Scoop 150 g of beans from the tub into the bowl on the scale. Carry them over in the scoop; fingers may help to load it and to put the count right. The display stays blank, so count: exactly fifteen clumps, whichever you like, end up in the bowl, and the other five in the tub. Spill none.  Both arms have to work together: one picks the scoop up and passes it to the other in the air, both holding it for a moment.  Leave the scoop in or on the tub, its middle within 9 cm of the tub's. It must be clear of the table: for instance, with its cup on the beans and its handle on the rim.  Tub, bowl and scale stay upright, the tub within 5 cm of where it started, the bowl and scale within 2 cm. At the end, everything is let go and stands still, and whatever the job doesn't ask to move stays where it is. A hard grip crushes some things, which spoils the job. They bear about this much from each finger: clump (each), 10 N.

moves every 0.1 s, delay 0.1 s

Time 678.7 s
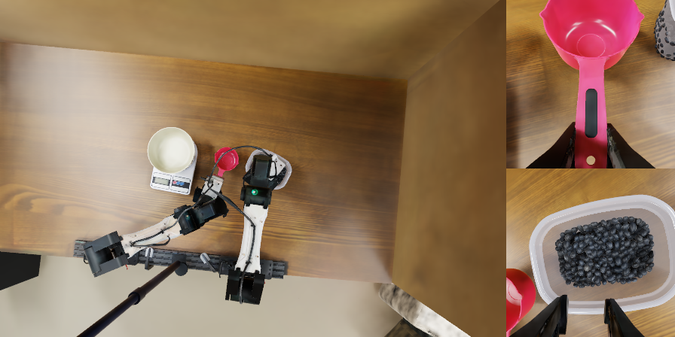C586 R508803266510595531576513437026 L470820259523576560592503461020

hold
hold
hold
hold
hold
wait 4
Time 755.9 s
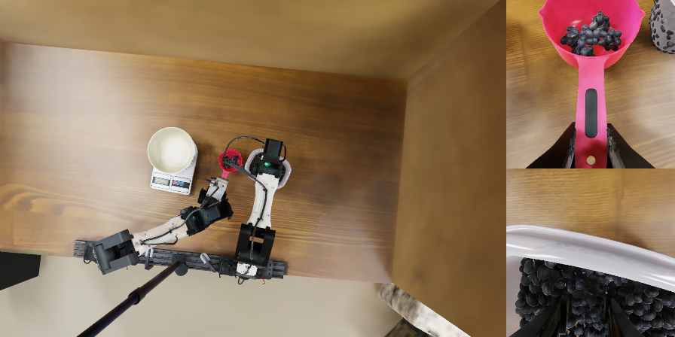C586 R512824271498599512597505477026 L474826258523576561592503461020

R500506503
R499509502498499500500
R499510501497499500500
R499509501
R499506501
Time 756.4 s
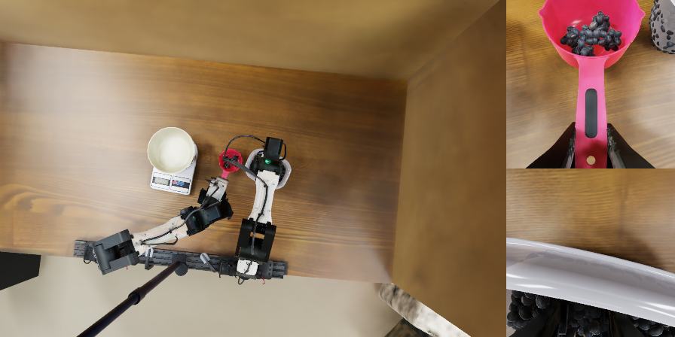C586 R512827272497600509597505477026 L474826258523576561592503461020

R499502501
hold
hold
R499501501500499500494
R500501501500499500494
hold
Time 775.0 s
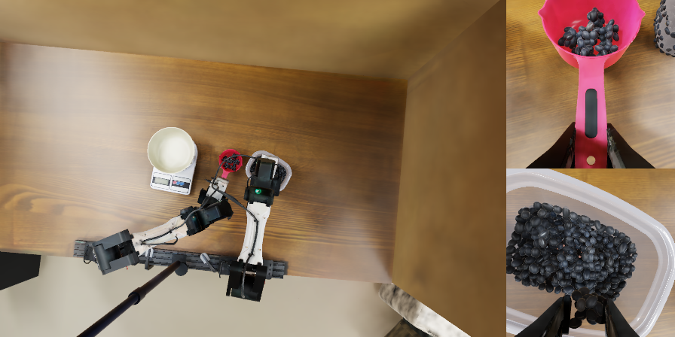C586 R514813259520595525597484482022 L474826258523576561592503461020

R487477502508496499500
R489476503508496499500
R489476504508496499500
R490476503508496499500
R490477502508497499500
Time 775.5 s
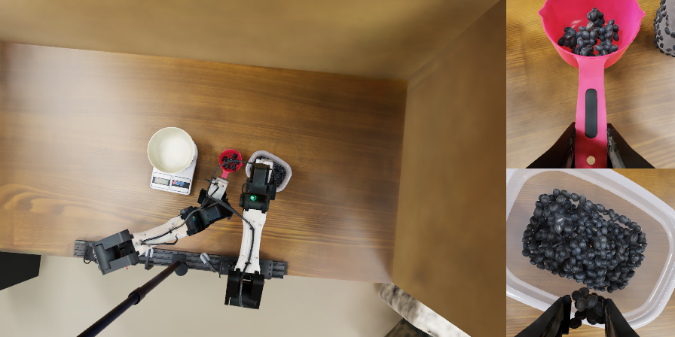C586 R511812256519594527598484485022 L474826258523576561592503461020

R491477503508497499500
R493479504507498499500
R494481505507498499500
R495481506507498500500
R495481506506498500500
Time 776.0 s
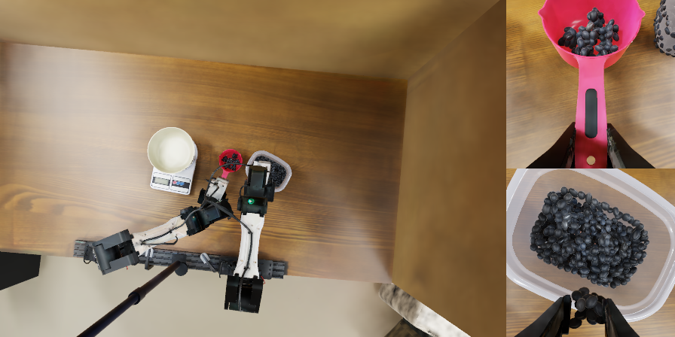C586 R510811255519594528598484486022 L474826258523576561592503461020

R495481507506498500500
R495481507507498500500
R496482508507499500500
R498486507505499500500
R498492506503499500500
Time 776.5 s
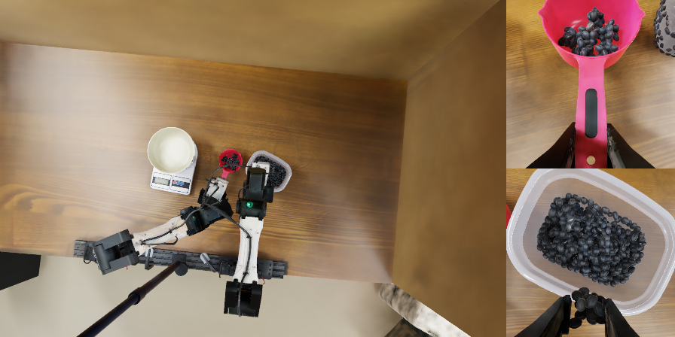C586 R509808255519593532598484487022 L474826258523576561592503461020

R499494506
R499494505
R500495504
R500497502
hold
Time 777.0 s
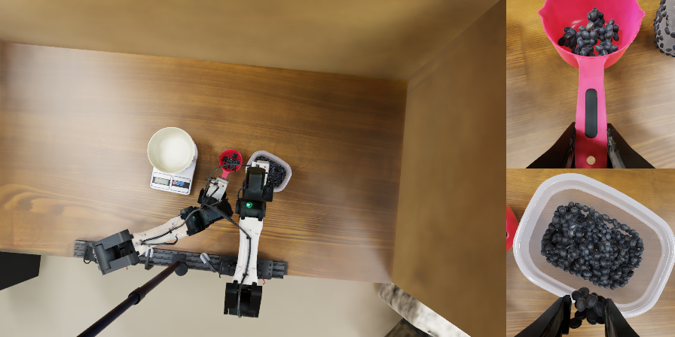C586 R509807257519592534598484487022 L474826258523576561592503461020

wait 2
R488500509498497503500
R475500517495494506500
R467503522493492509500
R464509521491492510500
R463510521490492511500
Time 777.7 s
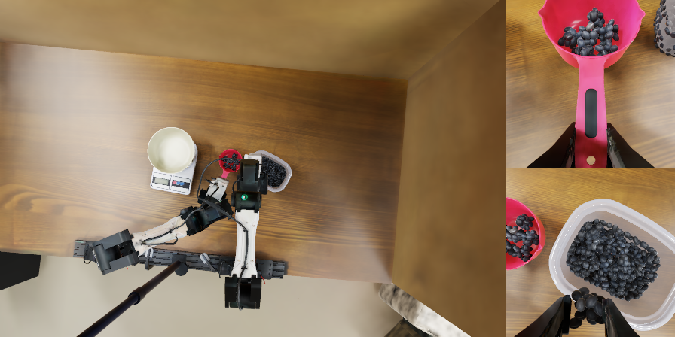C586 R500804263510595531599490497022 L474826258523576561592503461020

R464508522491493511500
R463510522491493511500
R462511521490493511500
R463512520490493511500
R471525516487495510500
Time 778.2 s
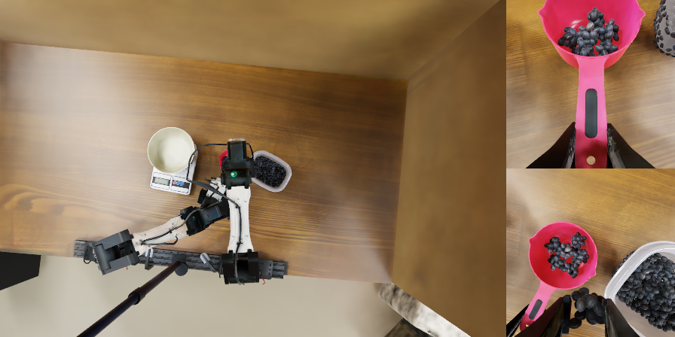C586 R486804273495598521599503511022 L474826258523576561592503461020

R478537511485496508500
R487535504487498505500
R493538498487499503500
R498539497487500501500
R500534498490500500505
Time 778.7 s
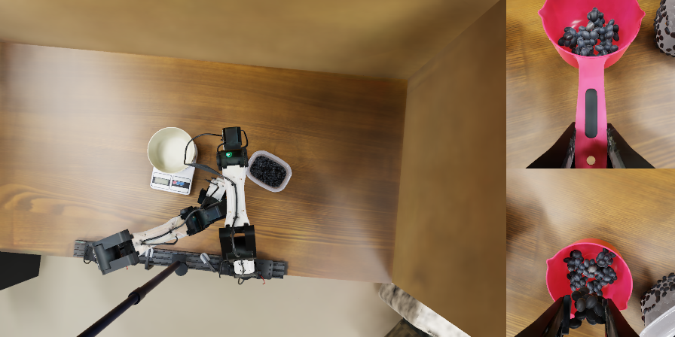C586 R481814277489599507599510512022 L474826258523576561592503461020

R501527495491500500505
R499496496500500501500
R498472497507500501500
R505462494511505501500
R513457490513510500500
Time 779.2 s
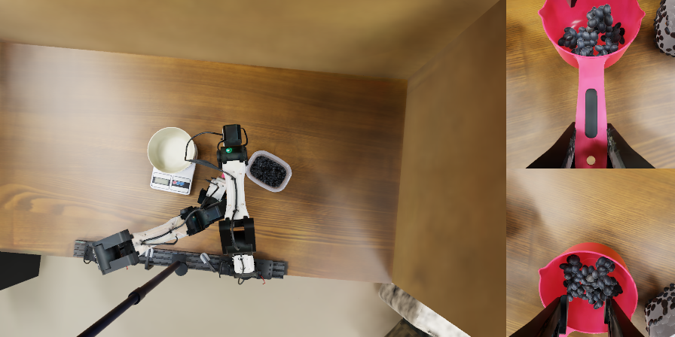C586 R481811278488599511599511513026 L474826258523576561592503461020

R525477484508517499500
R533498481502523499500
R541510479499527498500
R542511479498528498500
R539507480500527498500
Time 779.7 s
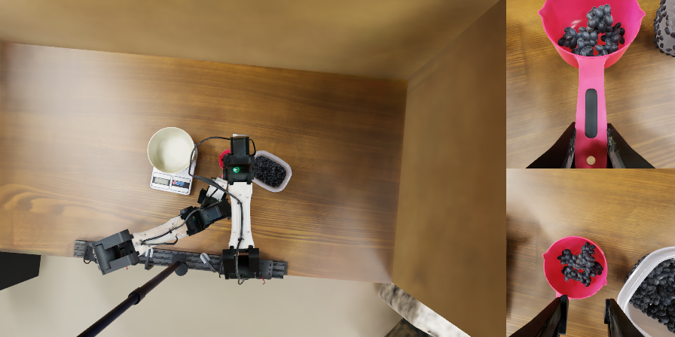C586 R490803274492597524599510492026 L474826258523576561592503461020

R535506483500524498500
R530507484499521498500
R521509487498515498500
R519510488498513498500
R518509488498512499500
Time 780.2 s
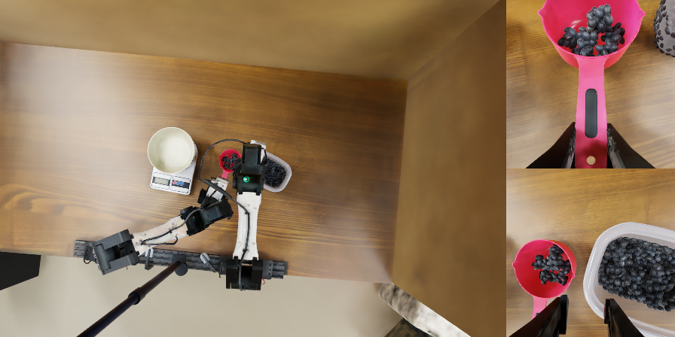C586 R498802272499596529595510472026 L474826258523576561592503461020

R518509487498512499500
R517509488498512499500
R516509488498511499500
R516509489498511498500
R516509488498510498500
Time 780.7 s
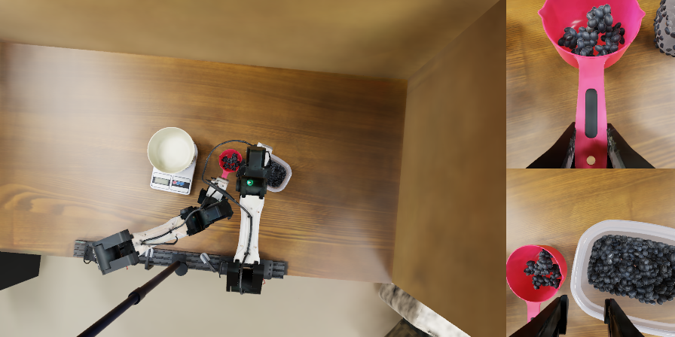C586 R502801270502595530592510463026 L474826258523576561592503461020

R514509489498509498500
R512510490497507499500
R509511491497506499500
R508511491497505499500
R507511491497504499500
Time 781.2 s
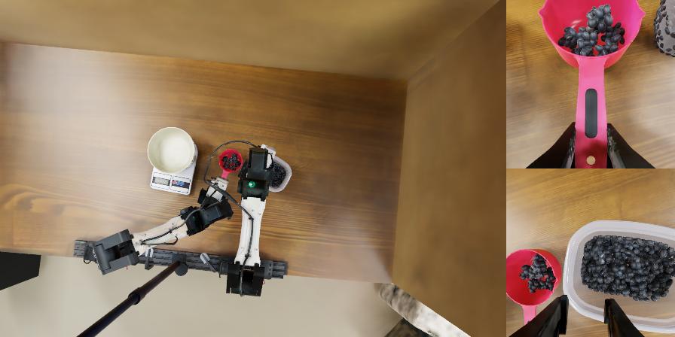C586 R503801270503595531591510459026 L474826258523576561592503461020

R507511491497504499500
R506508493498503499500
R504504497
R502501499
hold
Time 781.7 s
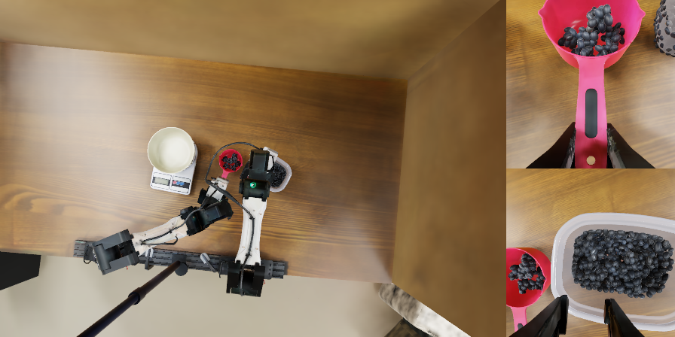C586 R505804268505596528589508456026 L474826258523576561592503461020

hold
hold
R509511499497507500500
R518523498493515500500
R524533497490521500500
R526541497488523501500
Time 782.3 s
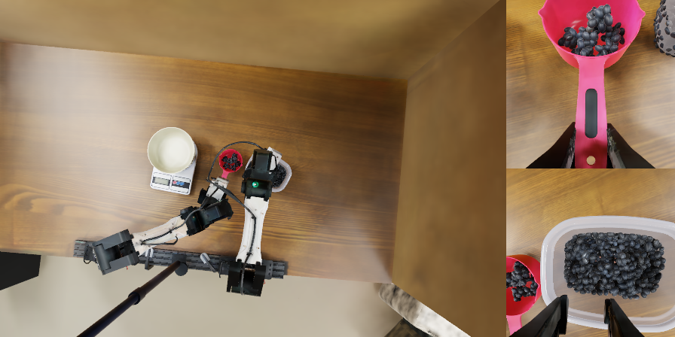C586 R509807268508597524584506446026 L474826258523576561592503461020

R524540498488521501500
R521535500490518500500
R515526504493513500500
R510513508497508499500
R506504510500504499500
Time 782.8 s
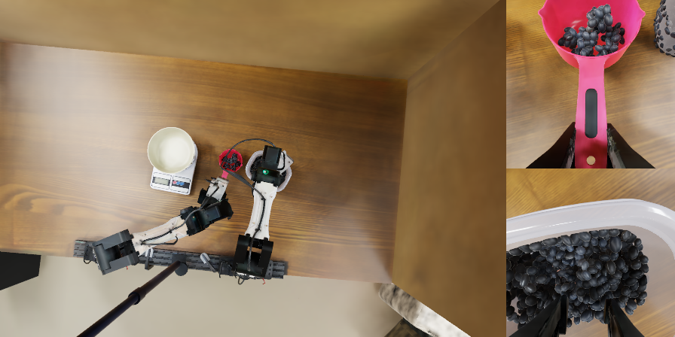C586 R516821265511599507570498428026 L474826258523576561592503461020

R504500509
R502501508
R502501508
R502501508
R502507506498500500500
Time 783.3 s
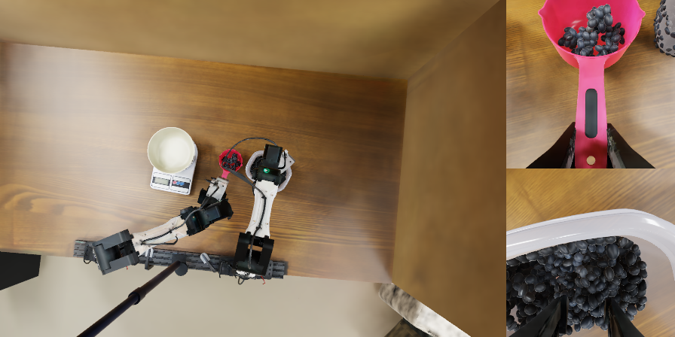C586 R517820267512599508569498427026 L474826258523576561592503461020

R502513504496501501500
R501512501496500501500
R501511500496500501500
R501509500
R501510500497500501500
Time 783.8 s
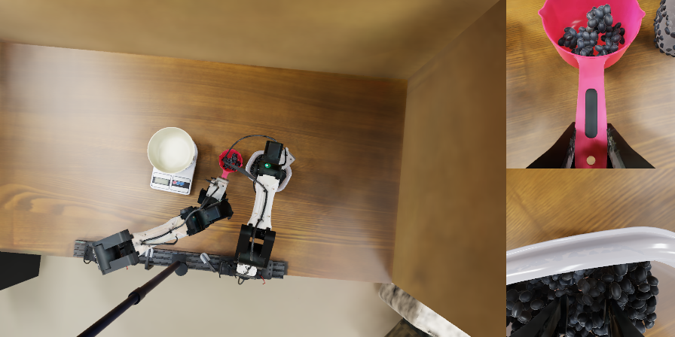C586 R517824268511599504568496427026 L474826258523576561592503461020

R501509499497500501500
R499508501
R497506502498499501500
R495505504498498501500
R494504504
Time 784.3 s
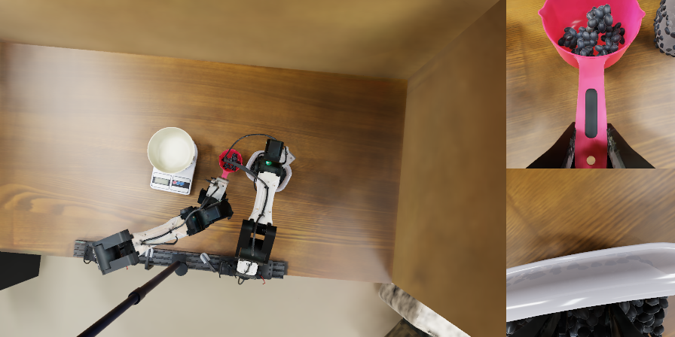C586 R518827269511599503568494427026 L474826258523576561592503461020

R495503502
R496502500
R496501500
R496501500
R496502499499499500494
R496502499499499500494
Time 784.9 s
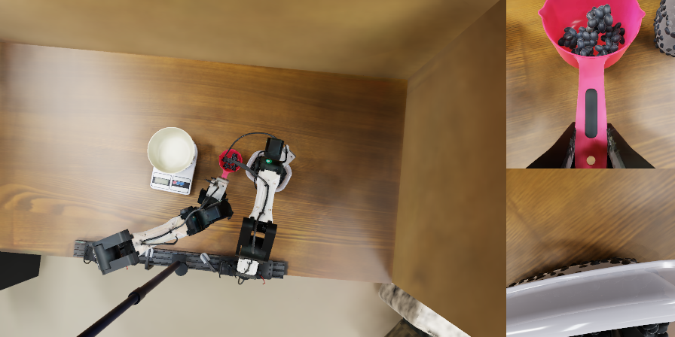C586 R518827270511599503568495427023 L474826258523576561592503461020

R496501498
R497501498
R499501499
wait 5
R499496500501499500500
R499492501502499500500
R498481502505499499500
R497471503509499498500
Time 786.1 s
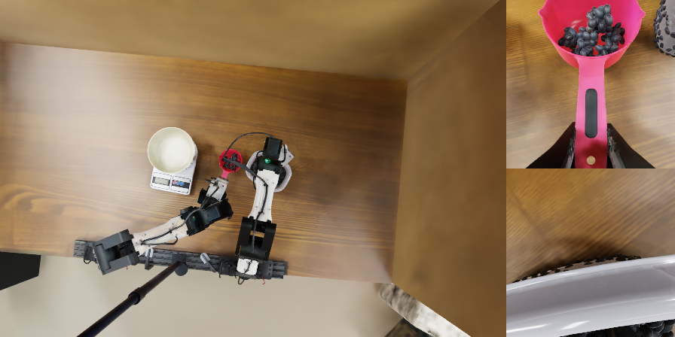C586 R517827270511599502569494428022 L474826258523576561592503461020

R496455501514498497500
R495444496516498497500
R485449492515495498500
R474460488512492498500
R472477487507491499500
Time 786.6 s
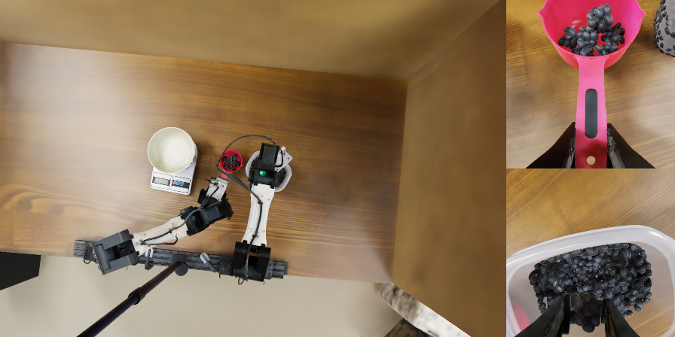C586 R512810269513597520572504431022 L474826258523576561592503461020

R478487490504493500500
R486493492502495500500
R489494492502496500500
R490493492502497500500
R491492493503497500500
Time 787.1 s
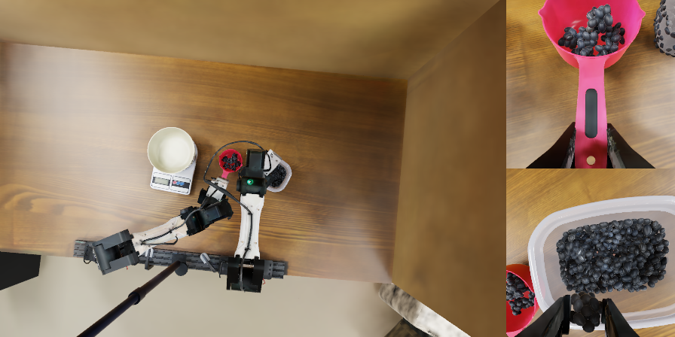C586 R505808267512597523577505437022 L474826258523576561592503461020

R492492494503497500500
R492493494503497500500
R494493495503498500500
R496494495
R498494496
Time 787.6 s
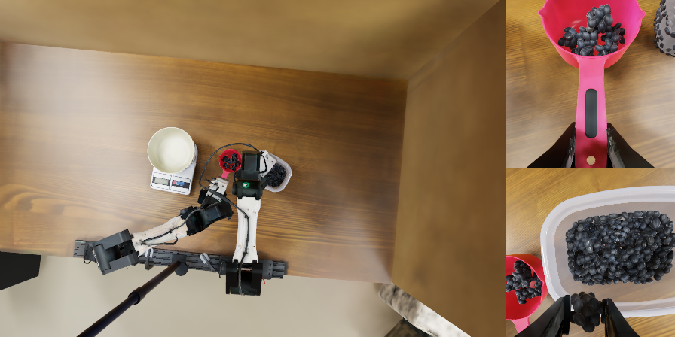C586 R502807266511596525579506440022 L474826258523576561592503461020

R499494496
R500494497
R500495497
R500495497
R500495498
R500497499
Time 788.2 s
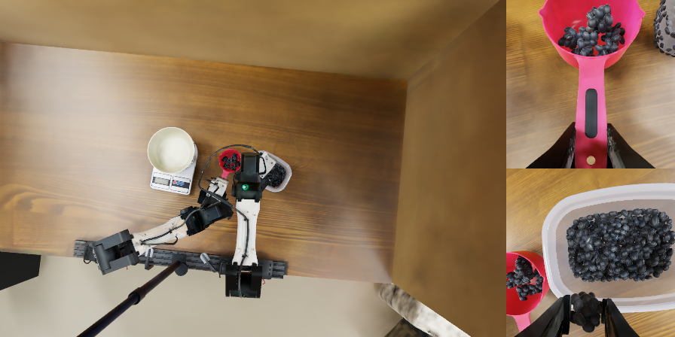C586 R502805265511596526580507440022 L474826258523576561592503461020

hold
hold
hold
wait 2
R488500509500496500500
R475501517500492500500
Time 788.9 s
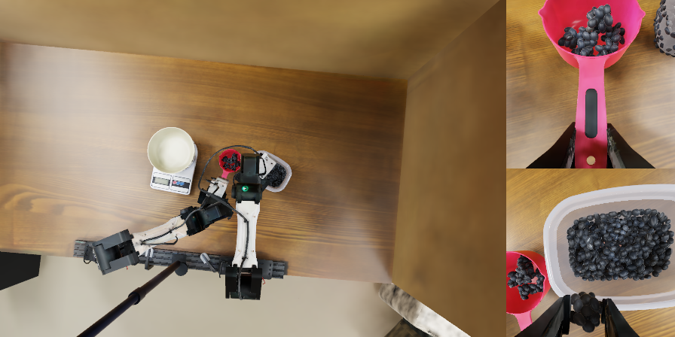C586 R501805265511596526580507440022 L474826258523576561592503461020

R465501525500490500500
R476500523501493500500
R477500524501494500500
R474499527501493500500
R466500531501491500500
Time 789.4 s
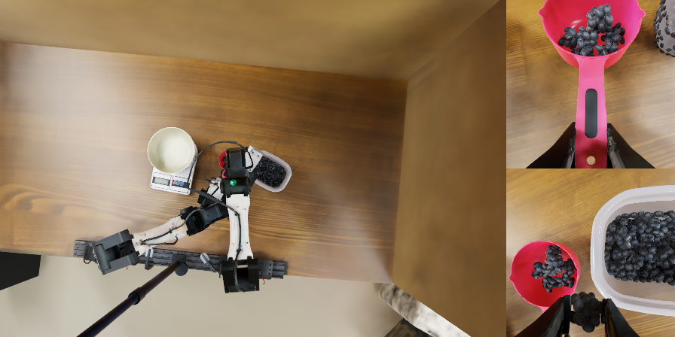C586 R489806272508596528587507451022 L474826258523576561592503461020

R470514527497492500500
R476526523494493499500
R485525517493496499500
R493529511492498499500
R498532509491499499500
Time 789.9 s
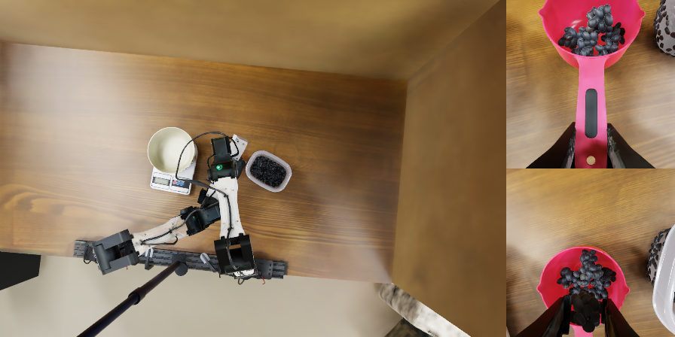C586 R481814278506597522591503458022 L474826258523576561592503461020

R499526507493499499500
R500517505495499499505
R499506506498499500505
R498482507505499501500
R496461507511498502500
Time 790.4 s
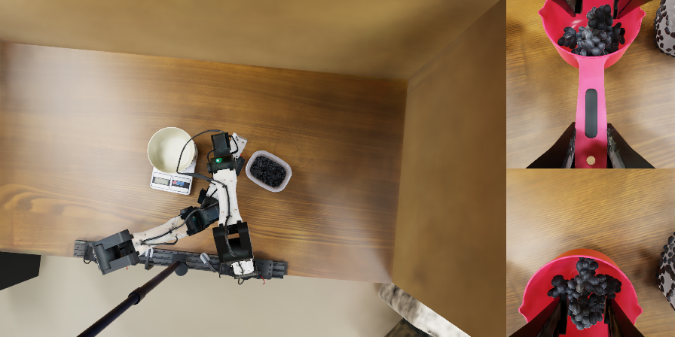C586 R481820278507598516591500458026 L474826258523576561592503461020

R511452500512504504500
R525450492512509505500
R536472483504512505500
R541492478498514505500
R536502479495513506500
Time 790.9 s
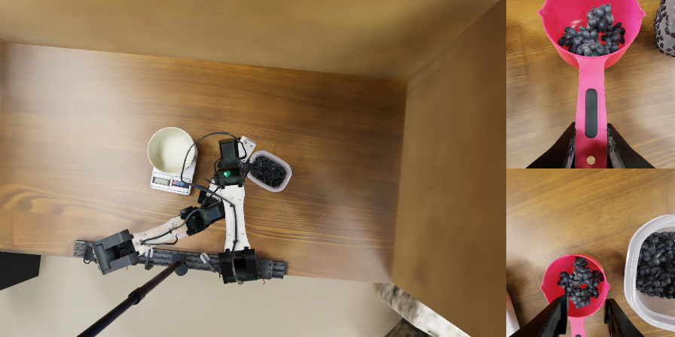C586 R490804276506595529586510449026 L474826258523576561592503461020

R524503485496509505500
R519499489498508505500
R516498489498507505500
R517498488498507504500
R515499490498506504500
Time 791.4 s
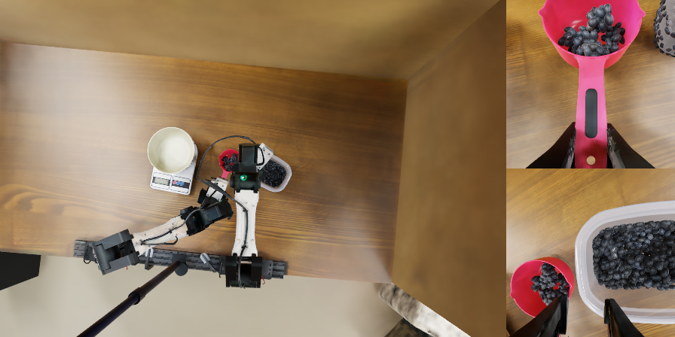C586 R500804272505596526578512439026 L474826258523576561592503461020

R511499491498505503500
R509500492498504503500
R508500493499504503500
R509500493499504503500
R509500493499504503500
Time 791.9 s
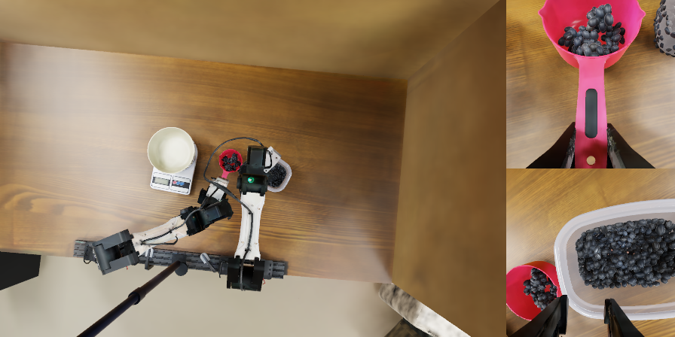C586 R504803270505597525575513435026 L474826258523576561592503461020

R508500493499503503500
R505500494498502503500
R502500495498501502500
R500500497
hold
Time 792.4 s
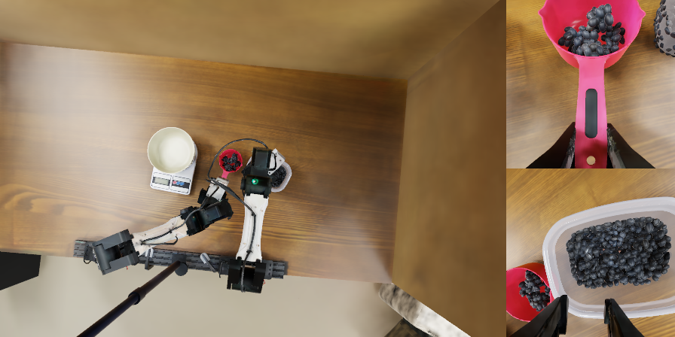C586 R506803269505597524573513433026 L474826258523576561592503461020

hold
hold
hold
hold
hold
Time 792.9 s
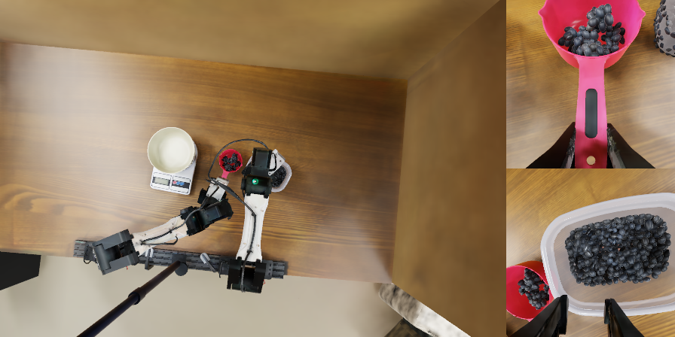C586 R506803268504597523573513433026 L474826258523576561592503461020

R501499502
R501499502
R501499502
R500499502
R500499502
R505507504507495501500
R509515505513490502500
R510528500513485503500
R506535496511482504500
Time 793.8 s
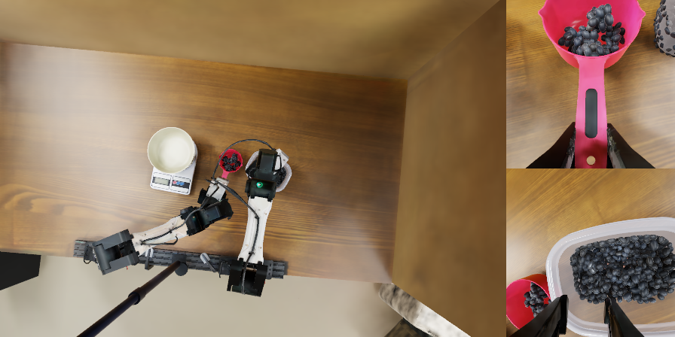C586 R510806271502593537575523438026 L474826258523576561592503461020

R497540499502483505500
R490539499495487505500
R488538503492490504500
R491527501494494503500
R494513502498495501500
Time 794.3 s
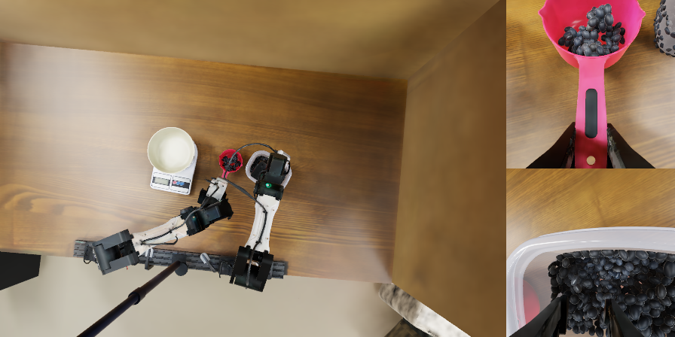C586 R511820271492594534580526446026 L474826258523576561592503461020

R496503504501496500500
R496503504501497500500
R496503504
R496503504
R496509504498498501500
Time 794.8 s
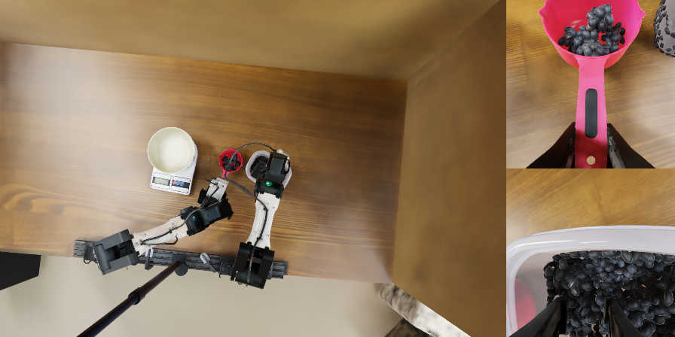C586 R510820271492593535581527448026 L474826258523576561592503461020

R496514505497498501500
R496512504497498501500
R497510504497498501500
R497508505
R496509504497499501500
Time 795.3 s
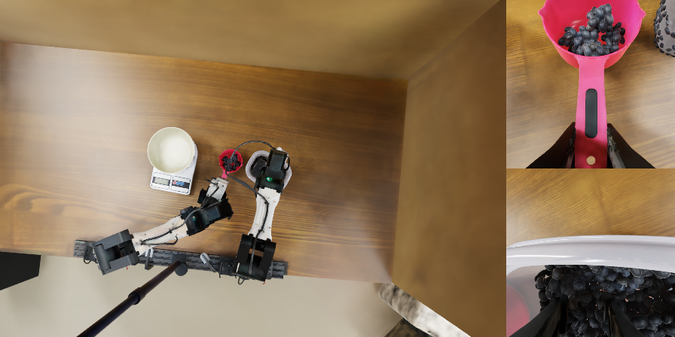C586 R510824273490594531581526448026 L474826258523576561592503461020

R496509502497499501500
R499510499497500501500
R501511495496501501500
R503513493496501501500
R503512493496501501500
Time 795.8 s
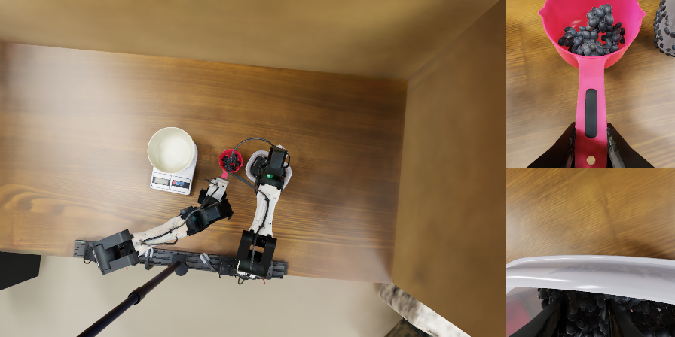C586 R510824275489594531582526448026 L474826258523576561592503461020

R501512493496501500500
R501512493496501500500
R502512493496501500500
R501512493496501500500
R501512493496501500494
R501512493496501500494
R501512493496501500500
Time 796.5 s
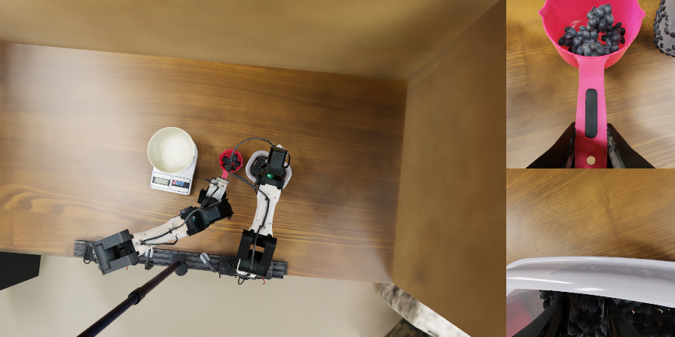C586 R509824275488594532581528449021 L474826258523576561592503461020

R502512492495501499500
R502512492495501499500
R502512492495501499500
R502512492495501499500
R502512492495501499500
R502512492495501499500
R502512492496501499500
R502512492496501499500
R502512492495501499500
R502512492495501499500
R502512492496501499500
R502512492496501499500
R502512492495501499500
R502512492495501499500
R502512492496501499500
R502512492496501499500
R499504492497502499506
R496495492499502498506
R492494490499501498500
R489493488500500499500
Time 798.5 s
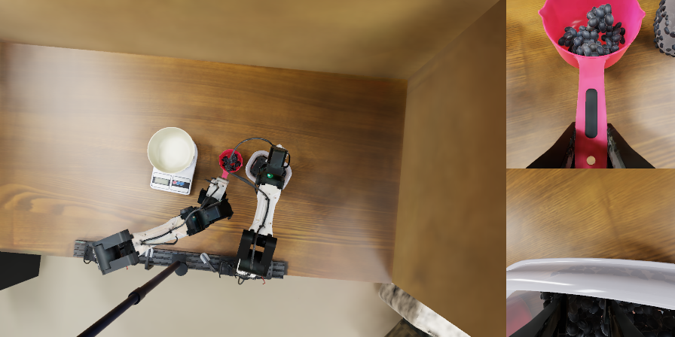C586 R510824275489594532581527449026 L474826258523576561592503461020

R490494488
R493498491499500500500
R496501495
R496503496498501500500
R495505497497501500500
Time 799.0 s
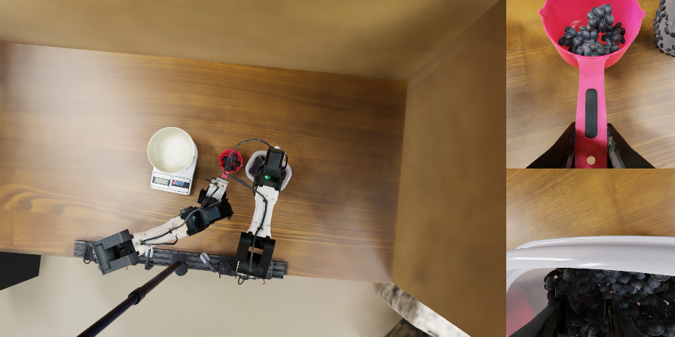C586 R508824274488594531582527450026 L474826258523576561592503461020

R495508498496500500500
R496510499496500500500
R497509498496501500500
R498508495496501500500
R500506494497502499500
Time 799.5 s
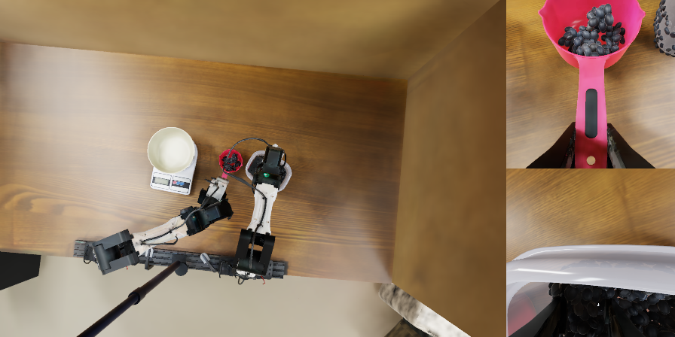C586 R507827274487595528582526450026 L474826258523576561592503461020

R500500496
R500499496
R500499496499502499493
R499499496499501499493
R499498496
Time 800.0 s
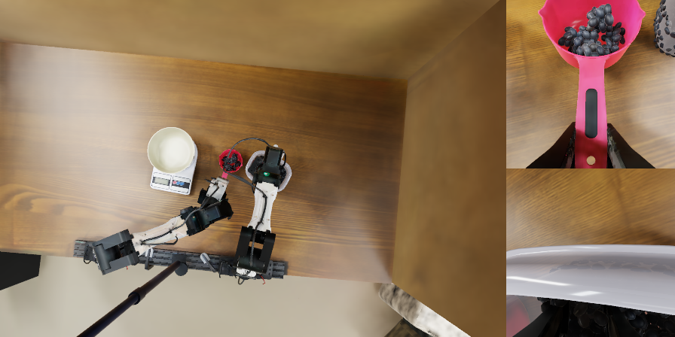C586 R507827274488595528582525449021 L474826258523576561592503461020

R498498497
R498498497
R499498498
R499498498
R499498499
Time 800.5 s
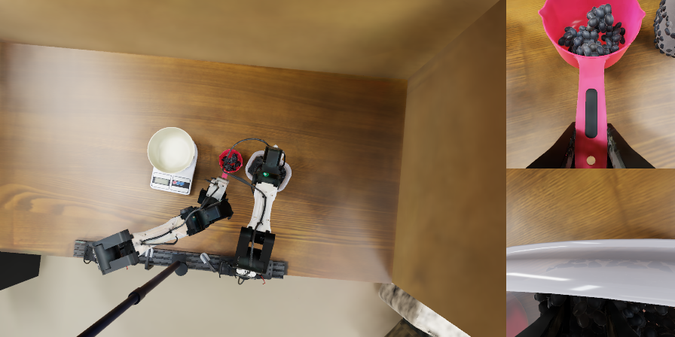C586 R507827273489596527582524448021 L474826258523576561592503461020

R499498500
R499498501
R499499501
R499499501
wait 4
R501495501502500500500
R502490501503500500500
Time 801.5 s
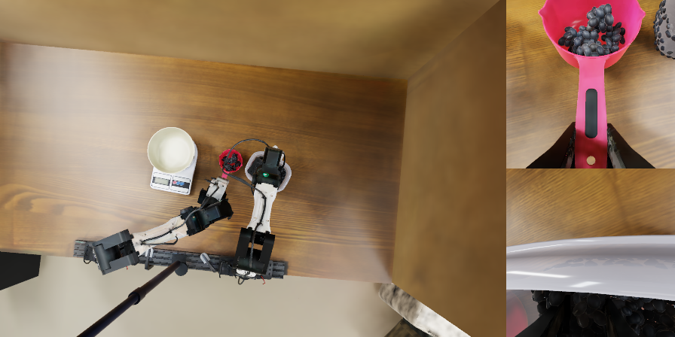C586 R507827273489596527582524448021 L474826258523576561592503461020

R504480499506501499500
R505473496508502498500
R506460489512502497500
R506451485516503496500
R504460483513502497500
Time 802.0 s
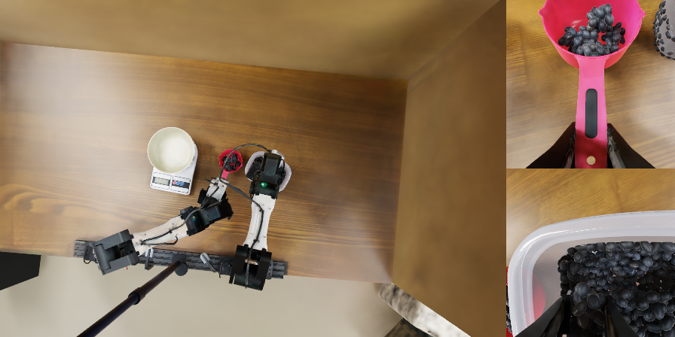C586 R506814269492592539583528451021 L474826258523576561592503461020

R502476486509502498500
R500493488504501499500
R499500489
R500497493502500500500
R500495495
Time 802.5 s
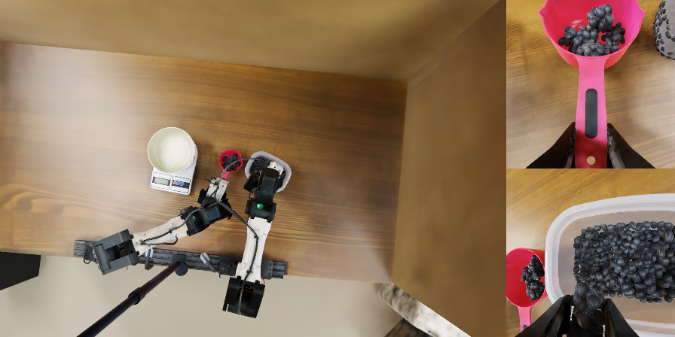C586 R505807263494588548583531454021 L474826258523576561592503461020

R500496495502500500500
R499497495
R498498495502500500500
R499499497
hold
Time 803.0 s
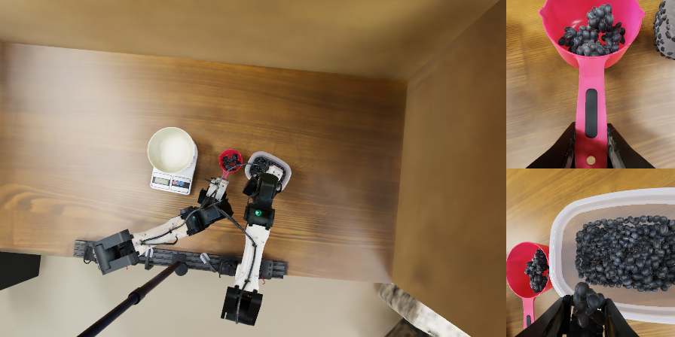C586 R504805260495587550583531455021 L474826258523576561592503461020

R501500502
R501501502
R501501502
R501501502
R501501502
R501501501
